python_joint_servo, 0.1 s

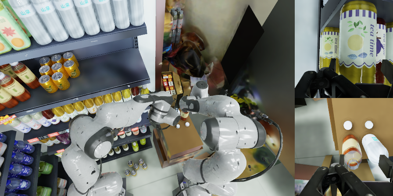R joints -31 5 22 -140 -5 150 -11, 499 -345 -366, 7 -2 -100, -9 100 -2, 65. L joints 9 20 -59 -124 95 98 -133, 563 4 -207, 80 50 -34, -53 85 0, 82. Camera -86 8 740, 55 -2 -84, -8 -100 -3
right.servo_j([-0.536, 0.096, 0.392, -2.448, -0.082, 2.612, -0.188])
right.gripper.move(0.065)
left.servo_j([0.159, 0.357, -1.034, -2.160, 1.653, 1.712, -2.323])
left.gripper.move(0.082)

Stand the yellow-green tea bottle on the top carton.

right.servo_j([-0.519, 0.136, 0.408, -2.262, -0.076, 2.406, -0.186])
right.gripper.move(0.064)
left.servo_j([0.170, 0.351, -1.024, -2.151, 1.663, 1.750, -2.298])
left.gripper.move(0.083)
